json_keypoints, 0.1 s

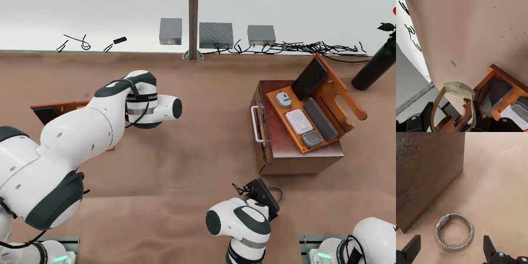R 217 -298 58, 34 -71 -62, -89 -45 4, 88. L 589 326 145, 39 77 -51, -69 -12 -71, 58. Camera 14 7 1021, 45 -3 -89, -1 -100 2
{"right": {"points": [177.0, -213.5, 132.6, 265.2, -273.8, 55.9, 169.2, -322.7, 59.7]}, "left": {"points": [542.1, 233.6, 206.4, 561.8, 320.9, 117.5, 615.8, 330.5, 173.3]}}

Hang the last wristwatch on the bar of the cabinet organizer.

{"right": {"points": [177.7, -213.8, 125.2, 267.2, -275.8, 51.2, 169.3, -322.4, 51.2]}, "left": {"points": [547.2, 238.8, 218.5, 579.5, 331.8, 147.3, 606.2, 335.3, 174.2]}}
